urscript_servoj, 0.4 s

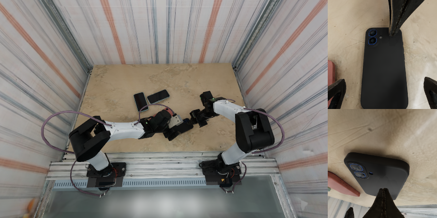R joints 13 93 50 -42 -32 76, 244 -159 40, -5 53 -85, -89 -40 -20, 0. L joints -58 97 48 4 5 4, 217 -66 62, 31 -64 -70, -90 -44 1, 93. Camera -114 -2 849, 50 0 -87, -1 -100 0
servoj([0.2211, 1.6247, 0.8687, -0.7364, -0.5548, 1.3330]) # right
rq_move(255) # right
servoj([-1.0120, 1.6879, 0.8337, 0.0754, 0.0860, 0.0675]) # left
rq_move(1) # left

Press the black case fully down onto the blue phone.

servoj([-0.0104, 1.6399, 1.1372, -1.1208, -0.5804, 1.0318]) # right
rq_move(38) # right
servoj([-1.0099, 1.5902, 0.8268, 0.0786, 0.0935, 0.0666]) # left
rq_move(0) # left
